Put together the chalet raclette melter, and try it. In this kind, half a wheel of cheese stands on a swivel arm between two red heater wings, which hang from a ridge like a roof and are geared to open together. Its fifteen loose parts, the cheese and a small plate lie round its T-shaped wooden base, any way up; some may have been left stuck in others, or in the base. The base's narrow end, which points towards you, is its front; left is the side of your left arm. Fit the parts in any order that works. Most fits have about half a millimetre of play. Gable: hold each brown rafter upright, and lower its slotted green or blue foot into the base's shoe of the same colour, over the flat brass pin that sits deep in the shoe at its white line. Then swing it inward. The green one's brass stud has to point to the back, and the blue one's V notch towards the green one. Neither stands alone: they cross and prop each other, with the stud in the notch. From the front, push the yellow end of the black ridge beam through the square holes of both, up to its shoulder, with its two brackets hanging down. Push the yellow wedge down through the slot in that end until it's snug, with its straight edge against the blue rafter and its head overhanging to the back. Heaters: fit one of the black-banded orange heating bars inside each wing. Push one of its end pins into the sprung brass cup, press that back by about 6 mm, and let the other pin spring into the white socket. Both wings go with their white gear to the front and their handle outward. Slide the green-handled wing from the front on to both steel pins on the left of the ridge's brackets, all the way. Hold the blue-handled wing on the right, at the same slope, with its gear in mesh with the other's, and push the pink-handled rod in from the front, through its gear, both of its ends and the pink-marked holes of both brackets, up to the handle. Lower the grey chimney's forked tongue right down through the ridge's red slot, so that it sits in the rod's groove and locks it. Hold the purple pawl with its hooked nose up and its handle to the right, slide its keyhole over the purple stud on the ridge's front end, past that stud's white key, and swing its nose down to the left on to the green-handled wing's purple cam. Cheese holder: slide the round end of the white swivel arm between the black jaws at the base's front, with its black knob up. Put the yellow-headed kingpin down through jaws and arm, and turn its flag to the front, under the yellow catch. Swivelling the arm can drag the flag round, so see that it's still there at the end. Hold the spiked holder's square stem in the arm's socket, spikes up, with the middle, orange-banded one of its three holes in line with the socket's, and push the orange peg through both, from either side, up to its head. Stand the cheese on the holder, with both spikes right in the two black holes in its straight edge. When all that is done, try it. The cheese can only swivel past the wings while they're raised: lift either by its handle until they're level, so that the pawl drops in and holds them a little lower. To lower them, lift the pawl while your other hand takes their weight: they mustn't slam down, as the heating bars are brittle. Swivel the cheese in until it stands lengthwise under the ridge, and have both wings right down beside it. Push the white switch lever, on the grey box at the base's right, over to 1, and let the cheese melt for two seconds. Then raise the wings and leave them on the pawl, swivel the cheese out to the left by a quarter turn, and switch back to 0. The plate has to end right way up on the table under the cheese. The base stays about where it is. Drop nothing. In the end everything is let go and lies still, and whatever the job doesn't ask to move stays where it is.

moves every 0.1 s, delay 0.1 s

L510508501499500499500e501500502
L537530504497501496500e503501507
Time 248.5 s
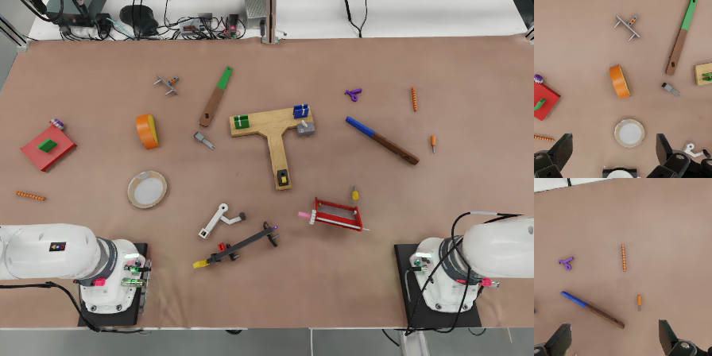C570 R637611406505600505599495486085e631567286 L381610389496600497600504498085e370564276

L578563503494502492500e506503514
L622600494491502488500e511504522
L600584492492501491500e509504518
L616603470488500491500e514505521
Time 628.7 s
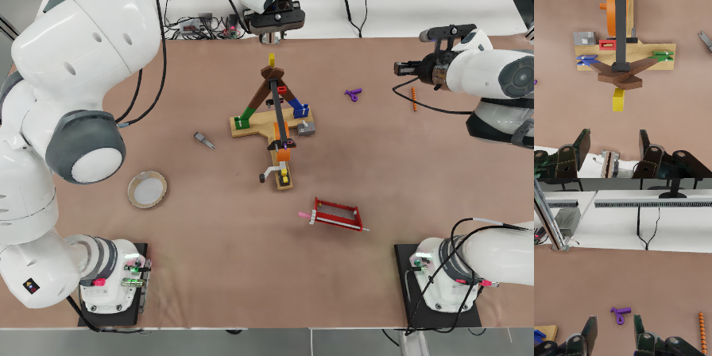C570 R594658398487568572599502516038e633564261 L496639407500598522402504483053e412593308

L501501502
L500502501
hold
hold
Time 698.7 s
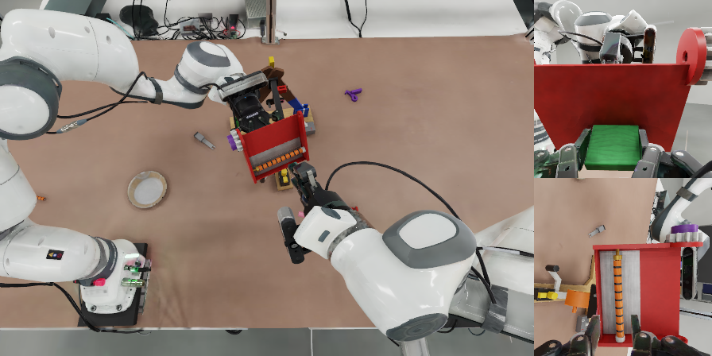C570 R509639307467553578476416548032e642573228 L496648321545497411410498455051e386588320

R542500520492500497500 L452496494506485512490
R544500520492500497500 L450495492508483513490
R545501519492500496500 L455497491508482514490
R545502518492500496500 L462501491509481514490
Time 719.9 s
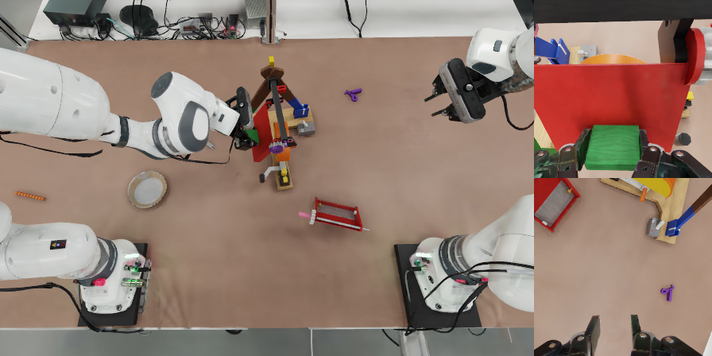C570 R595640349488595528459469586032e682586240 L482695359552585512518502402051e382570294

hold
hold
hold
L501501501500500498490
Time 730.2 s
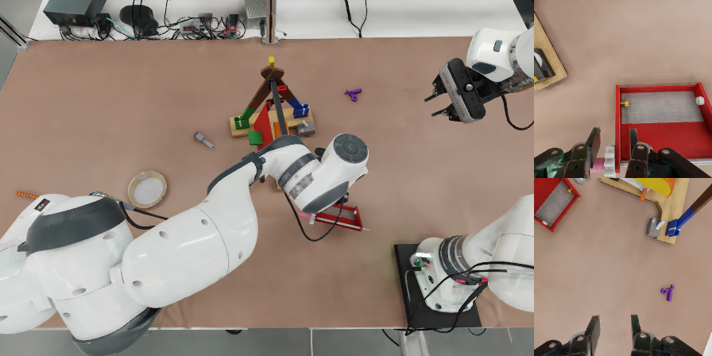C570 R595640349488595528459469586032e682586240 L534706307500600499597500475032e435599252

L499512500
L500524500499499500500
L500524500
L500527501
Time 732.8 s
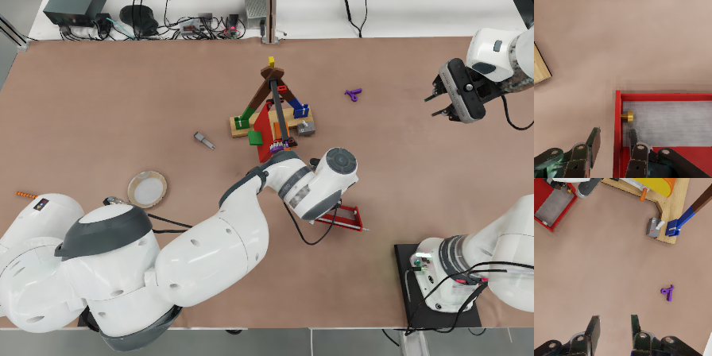C570 R595640349488595528459469586032e682586240 L533723307499600497598500478032e440608252

hold
hold
hold
hold
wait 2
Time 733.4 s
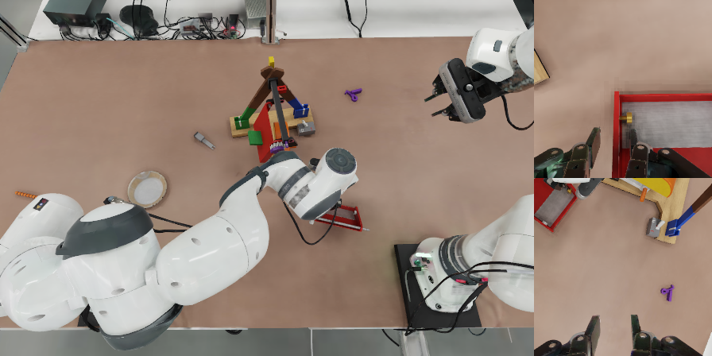C570 R595640349488595528459469586032e682586240 L533724307500600497597499477032e440608252

L500498499
L500498499
L499498499
L499498499
L499498499
L499498499
L499498499
L498498499
L498498499
L498498499500500500468
L498498499500500500468
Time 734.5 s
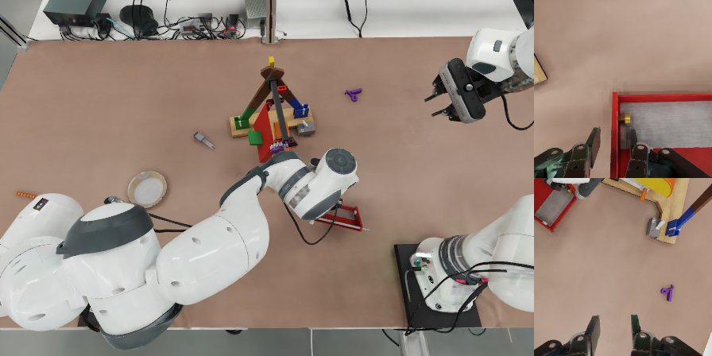C570 R595640349488595528459469586032e682586240 L534724307500600497597499476031e440608252

L498498499500500500469
L498498499500500500486
L498498499500500500493
L498498499500500500493
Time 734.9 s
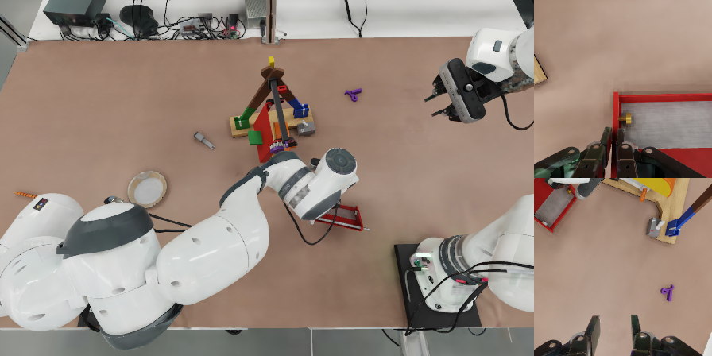C570 R595640349488595528459469586032e682586240 L534724307501600497597499476007e440608252

L498498499500500500493
L498498499
L498498499
L498498499
L498498499
L498498499
L498499499
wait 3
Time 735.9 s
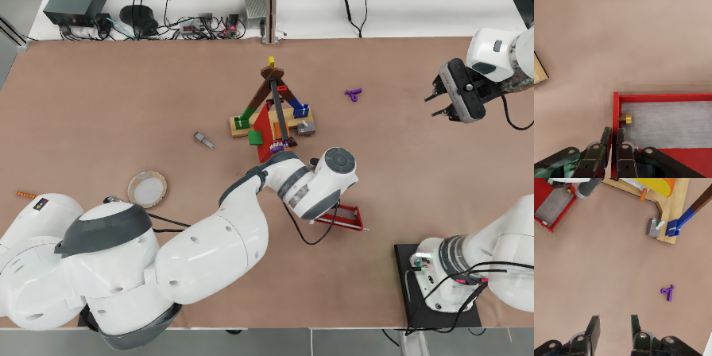C570 R595640349488595528459469586032e682586240 L534723307501600497597499477007e440607252

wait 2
L500486500
L500472501
L498459503499498500493
L495450505498496501493
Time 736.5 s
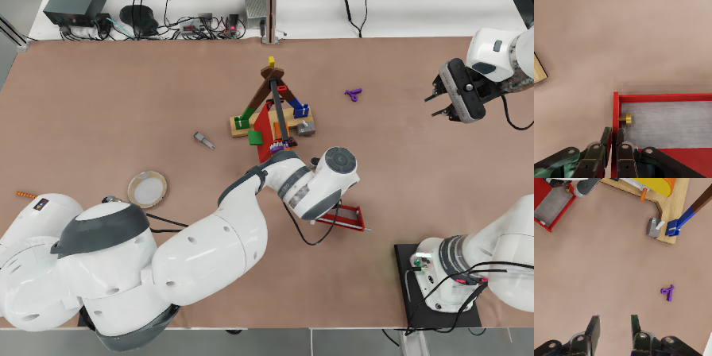C570 R595640349488595528459469586032e682586240 L535720307502600497597497476007e439606252

L492457505498495502493
L489458509496490502493
L488460512494486503493
L489465512494486503493
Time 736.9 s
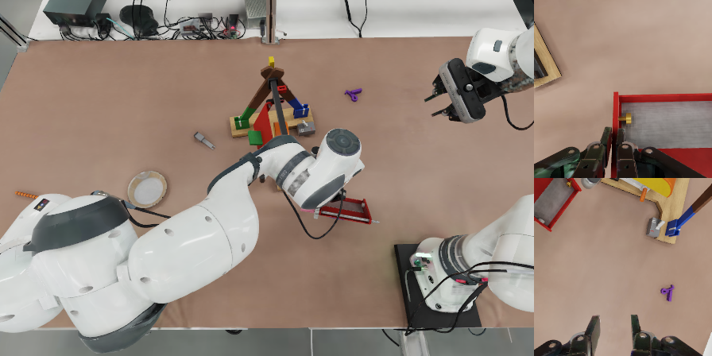C570 R595640349488595528459469586032e682586240 L534707309504600494598495481007e435600253

L490463515492483502493
L493460517490480501493
L495468514491483501493
L498465515489482500493
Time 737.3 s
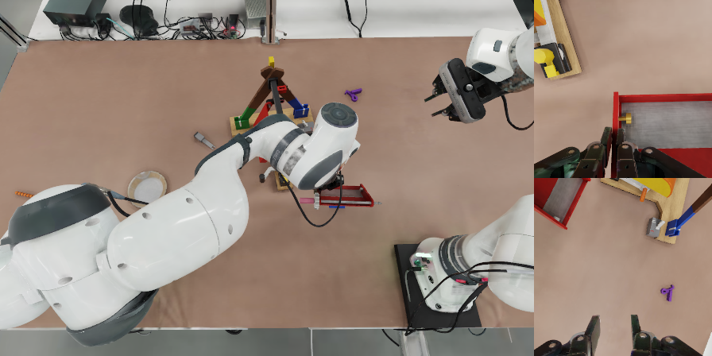C570 R595640349488595528459469586032e682586240 L531696313504599489600495496007e432595256

L502462515487479498493
L505458517486477498493
L506455519485476497493
L508453520484476496493
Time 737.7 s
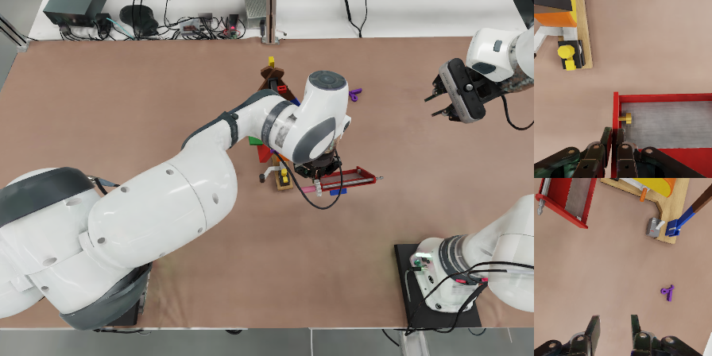C570 R595640349488595528459469586032e682586240 L529686319509598480598494517007e430592261

L509453520483476496493
R496492494497506504537 L510453520483477495493
R492484489495512508537 L511453520482478495493
R488478486494518512536 L513453521482478494493
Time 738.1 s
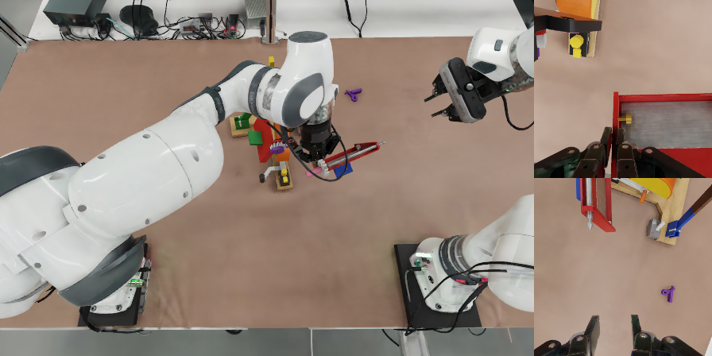C570 R594640349486595527461470587039e682586240 L529673326520593469591494540007e427589268

R486475486494521514524 L514452521482479494493
R484477487494522514513 L514452522482480493493
R483479489494522515500 L514452523481481493493
R489486492496517510500 L512464516486487495493
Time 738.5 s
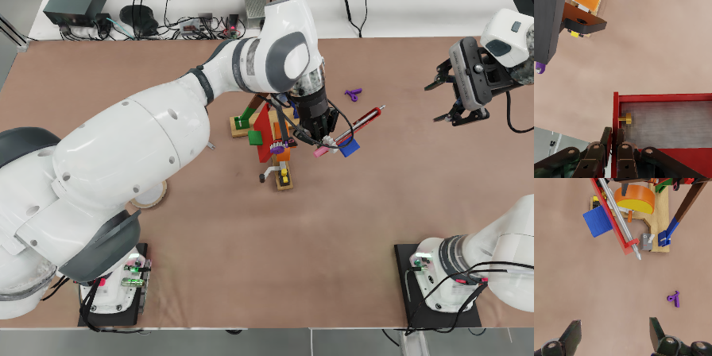C570 R588633345477595523482473594069e682586239 L531661333535585460580496560007e425587274

R487488496496516511500 L512464517486488494493
R482488498495518512500 L514461517484487493493
R485491500496515511500 L513467512486490494493
R482491504496516511500 L511463516485490493493
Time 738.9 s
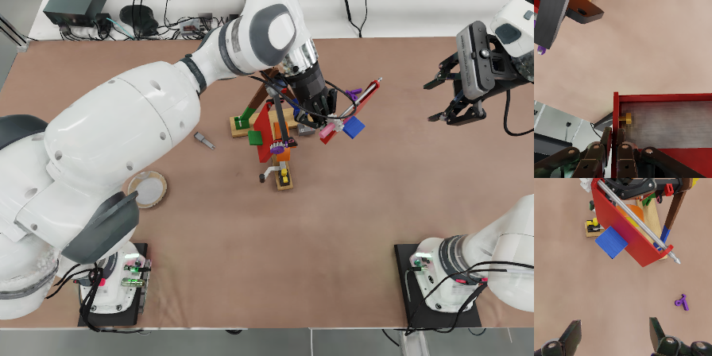C570 R583628342470593521499477597069e681586239 L533652339546577456570499571007e423586279

R479491507496518512500 L511459519484489491493
R482493507497516510500 L511465515486492492493
R479495511496517511500 L508462518484492490493
R475497515495519512500 L507459520482492488493
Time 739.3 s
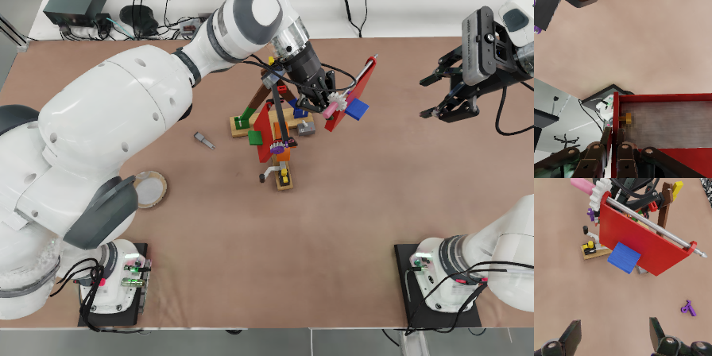C570 R578624342462590522514482597069e681586239 L534643345557567453562503578007e422586283

R480501515496515509500 L507466515486494490493
R479503519495516510500 L502473517485496488493
R476503522494518512500 L500477517483496486493
R475504526493520513500 L501483512485498488493
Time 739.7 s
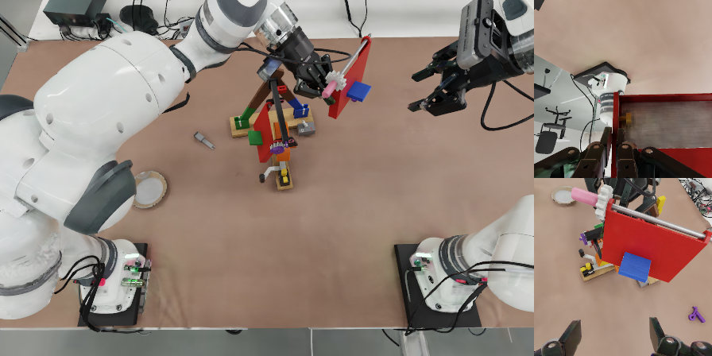C570 R571622345454586523528490595069e679584240 L534636351567554450556506582007e420586287

R477506527493519513500 L500489508490499492493
R481507526494517511500 L503491502495501495493
R489507521496512507500 L506491498497502496493
R493507518497511506500 L506491496497502496493
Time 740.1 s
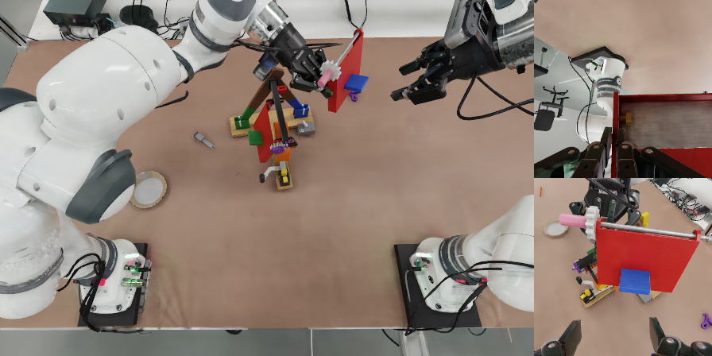C570 R564621350447581525542500591069e676581242 L532634354572546448554510583007e419586290

R494506517497510506500 L506491497498502496493
R495506516497509506500 L505491498498502497493
R495507516497509505500 L505491499498502497493
R495507515497508505500 L505491499498502497493
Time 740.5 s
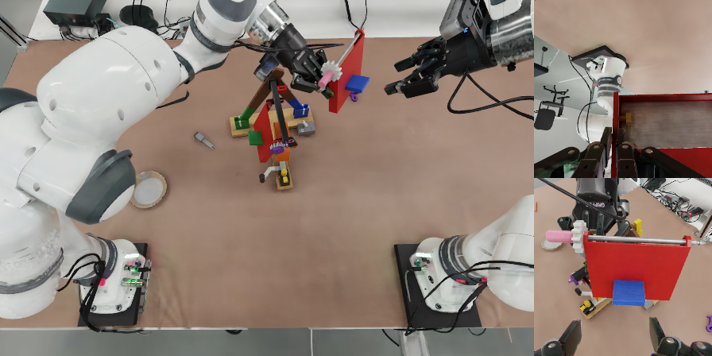C570 R561621354444578527548505588069e674579243 L533634354572546447554510583007e419586290

R494507515497508505500 L505491499498502497493
R494507515497508505500 L505491499498502497493
R495507513498507504500 L505491499498502497493
R496507510498506502500 L504493500498502497493
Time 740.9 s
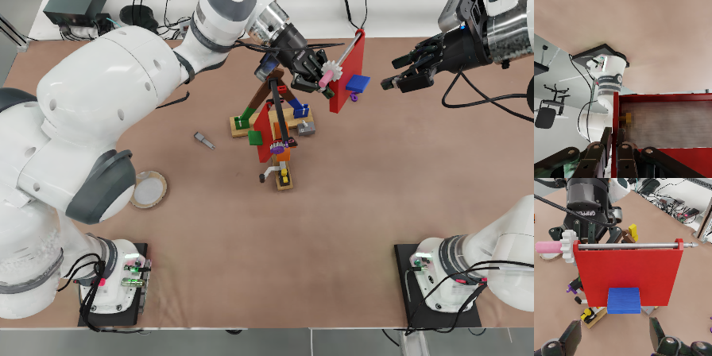C570 R560621356442576528552508585069e673578244 L533633353572544447555511583007e419586290

R497507507499505501500 L503496502
R498506506499504501500 L502500503
R498506505499503501500 L502503503
R498506505499503501500 L503503502
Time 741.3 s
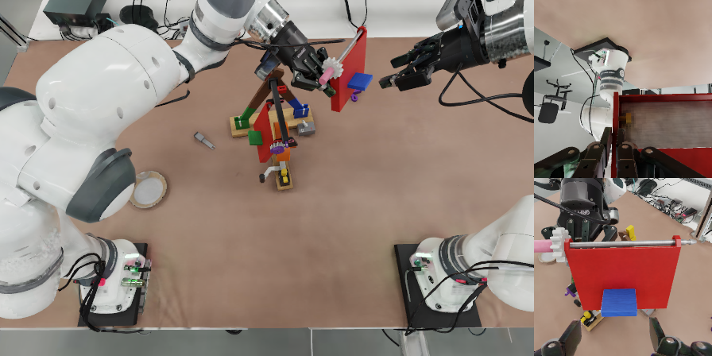C570 R560621357442576529553509584069e673578245 L533631353573542445556511582007e419586291

R498506505499503501500 L503503502
R498506505499503501500 L503503502
R498506505499503501500 L503503503
R498506505499503501500 L503503503
R498506505 L503504503
R499504504 L503504503
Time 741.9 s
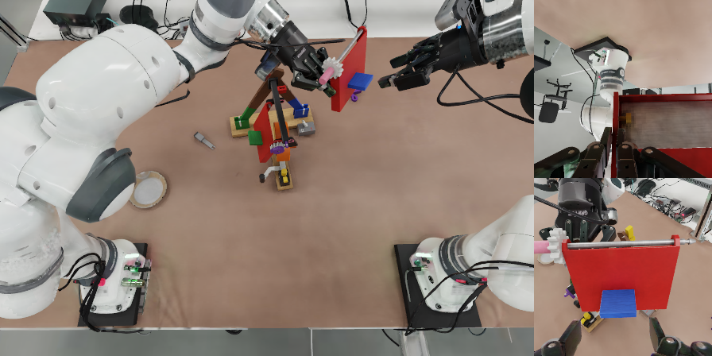C570 R559622358442576529554510583069e672577245 L533631353573542445556511582007e419587291

R500502502 L503504503
L503504503
L502503502
L501502501
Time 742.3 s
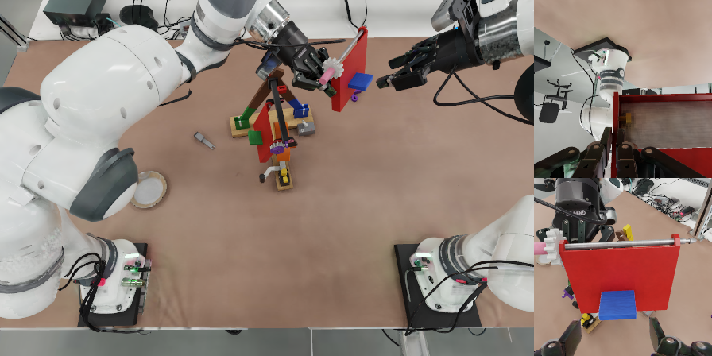C570 R559623358442576529555510583069e672577246 L534632353572542445556511582007e419587291

hold
hold
L499498500
L499498500
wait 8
R493509503501500501500
R487519507
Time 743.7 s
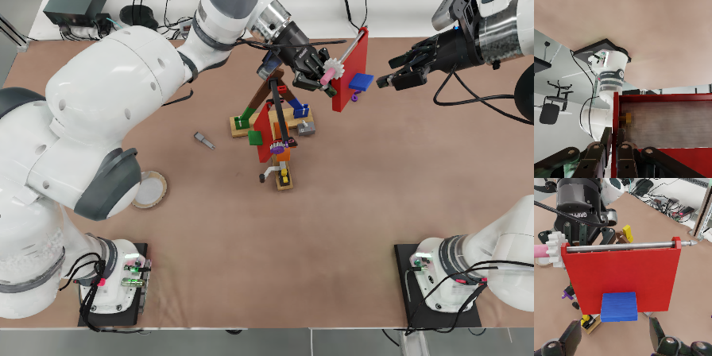C570 R559623359442576530555511583069e672577246 L534632353572542445556510582007e420588292

R487519506
R484523508
R484522510501500500500
R484521510
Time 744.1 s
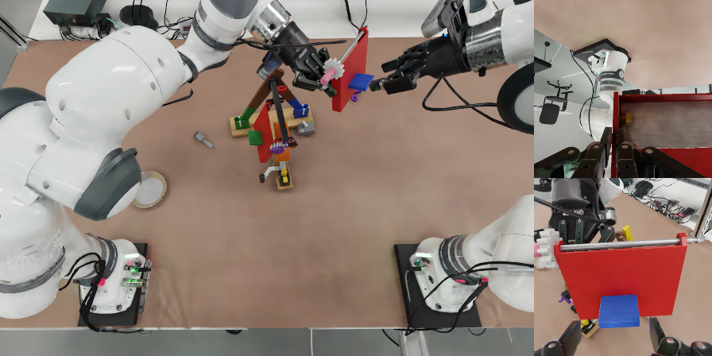C570 R556628360441574531556511582069e671576248 L534632353572542445556510582007e420588292

R486519509
R488516508
R490513507
R491511506
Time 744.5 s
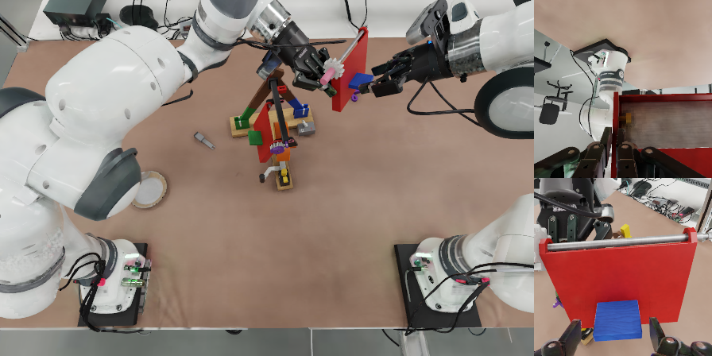C570 R553632362441574532557511581069e668573252 L534632354572542445556510582007e420588292

R492509505
R492509505501497499500
R492509505501497499500
R492510506501498499500
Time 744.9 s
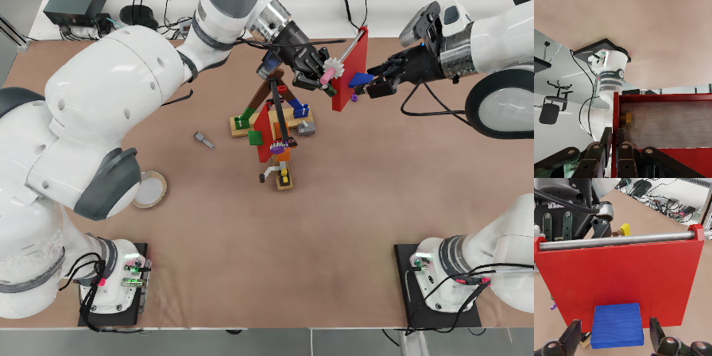C570 R551634363440574531557512581069e666572254 L534632354572542445556510582007e420588292

R493508505
R495506505501498498500
R496505504501498498500
R497503503501498499500
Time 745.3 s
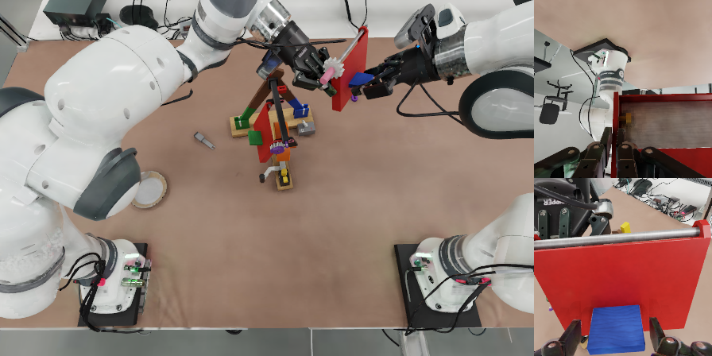C570 R550636363441574531557512581069e665572255 L534632354572542445556510582007e420588292

R497502503
R497501503502498499500
R497502503502498499500
R497502503501498499500
R497502503501497498500
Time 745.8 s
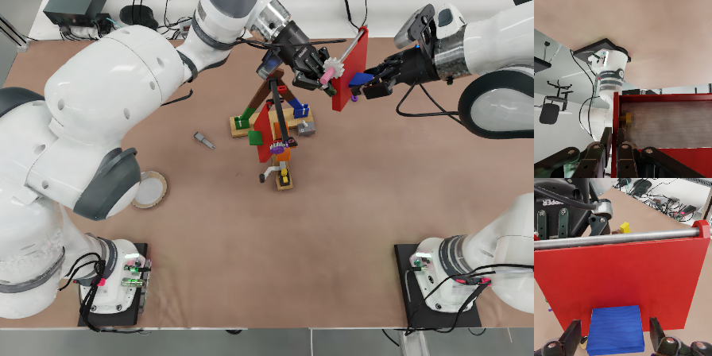C570 R550636363441574531557512581069e665572255 L534632354572542445556510582007e420588292

R497502503501497498500
R497502503501497498500
R497502503
R497502503
R498502503
R498501502
hold
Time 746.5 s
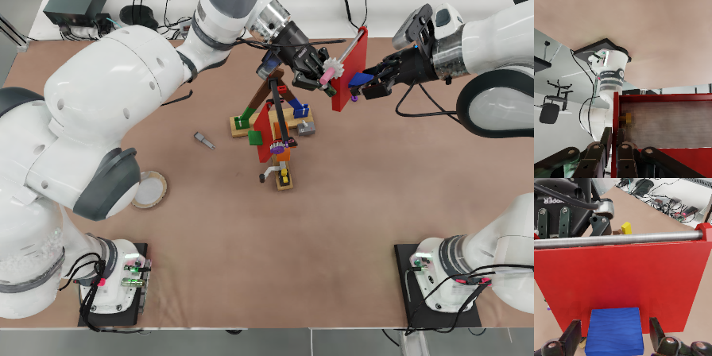C570 R549636364441574531556510582069e664571256 L534632353572542445556511582007e420588291

hold
hold
hold
R500500500500500500460
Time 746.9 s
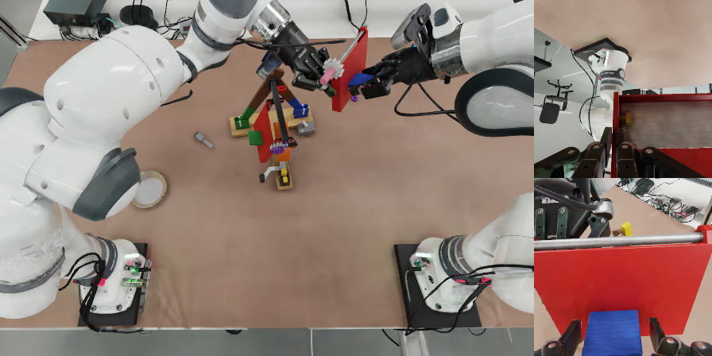C570 R549637364441575531555510583069e664571256 L534632353572542445556511582007e420588291

R500500500500500500460
R501500500500500500460
R501500500500500500460
R501500500500500500460
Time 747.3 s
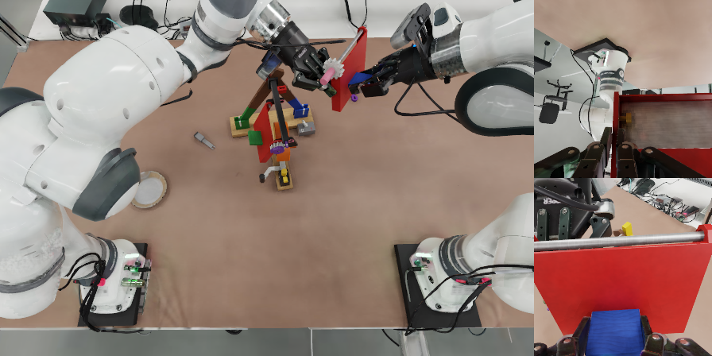C570 R549636364441575531555510583051e664571257 L534632353572542445556511582007e420588291

R501500500500500500460
R501500500500500500460
hold
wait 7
L500500500501500501514
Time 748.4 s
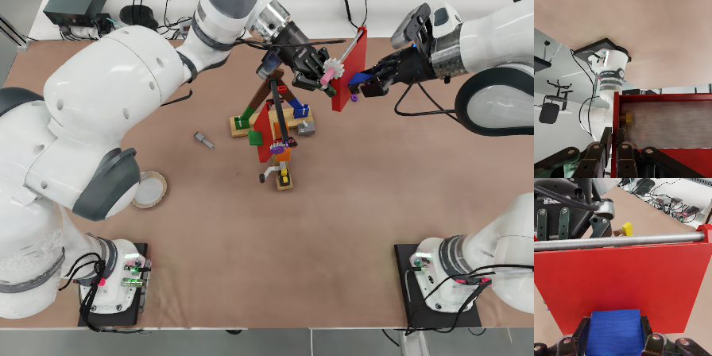C570 R549636364441575530555510583051e664571257 L534632353572542445556511582007e420588291

L500500500501500501513
L500500500501500501513
L500502501
L499505502
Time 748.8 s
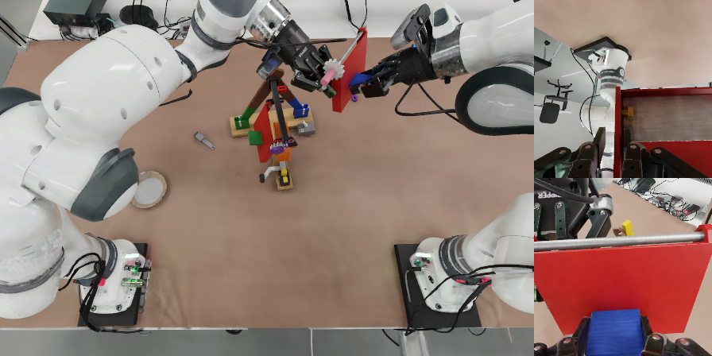C570 R549637364441575530555510583051e664571257 L534631353572542445556510582020e419587291

R500498500 L500507502
R500498500 L500507502
R500498500 L500507502
L500507502
R500498500 L500507502
R500498500 L500507502
L493503506500500501500
L487499511
L479494517
L475490519
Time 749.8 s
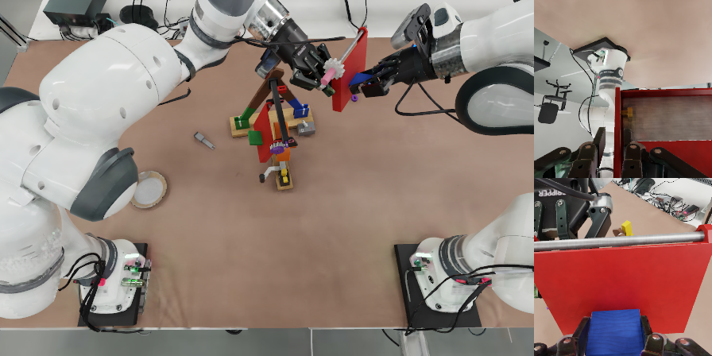C570 R549637364441575530555510583051e664571257 L533630354573542446555510583020e419587291

L475489517
L477488514
L481488511
L485489508
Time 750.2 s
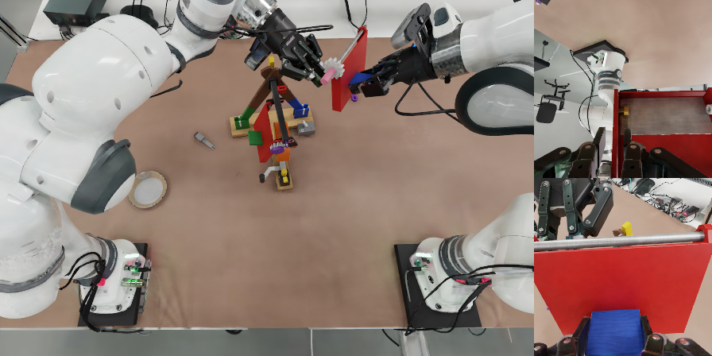C570 R549637364441575530555510583051e664571257 L527628360573542447555511583020e418587293

L487490507
L488491506
L488492505
L489492505
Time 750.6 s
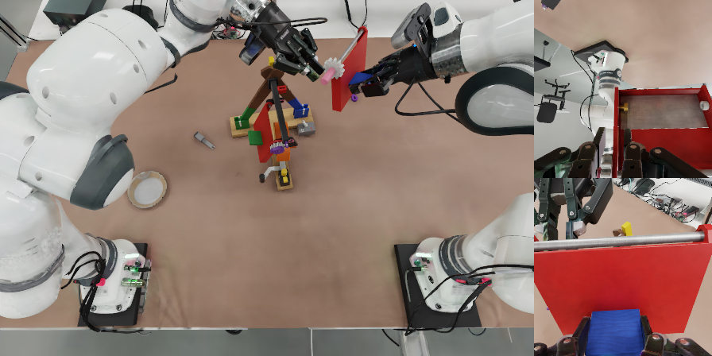C570 R549637364441575531555510583051e664571256 L524626362573542446555510583020e417586294

L491493504
L493494502
L493494502500502500517
L492494503500502500517
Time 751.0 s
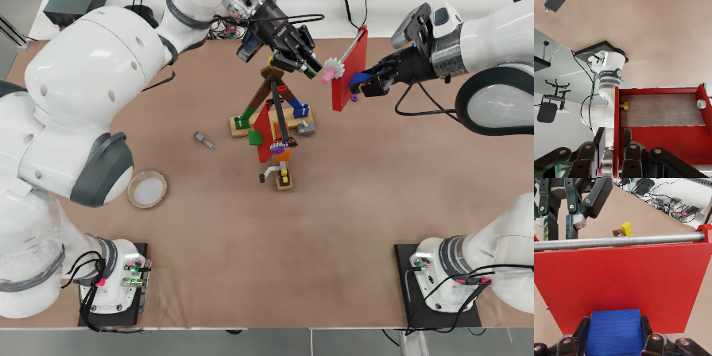C570 R549637364441575531555510583051e664571256 L523626363573542446555510583020e416586295

L492494502500502500516
L493494502
L494495501
L494495501
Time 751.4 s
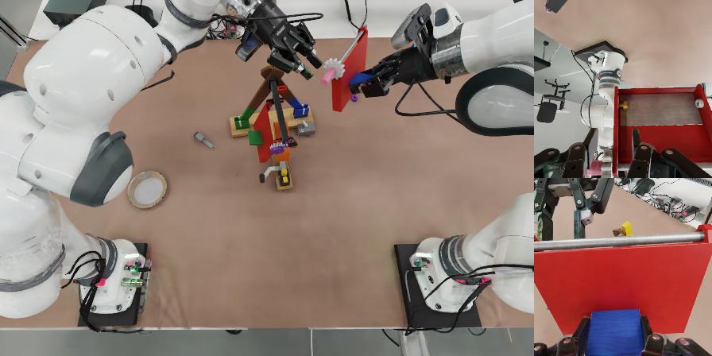C570 R549637364441575530555510583051e664571256 L522625363573542447555510583037e416586295

L495495500
L495495500
L495495500
L495495501
L495495501
L495496501
L496497501
L497498500
